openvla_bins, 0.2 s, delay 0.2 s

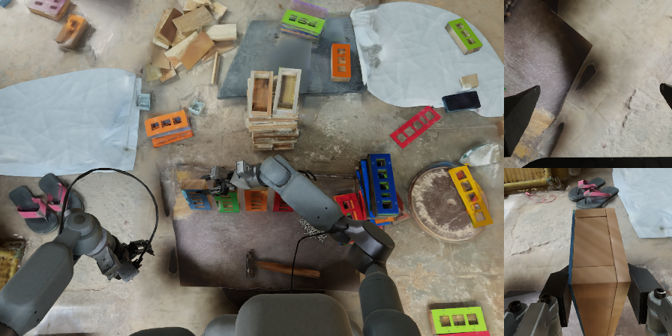R -182 63 1341, -87 18 47, 1 -93 36, 40. L -330 290 1157, 24 47 85, -77 62 -13, 100. Camera 1513, -1 -37 -93

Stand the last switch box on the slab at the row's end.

129 130 132 128 128 128 0 128 128 128 128 128 128 255
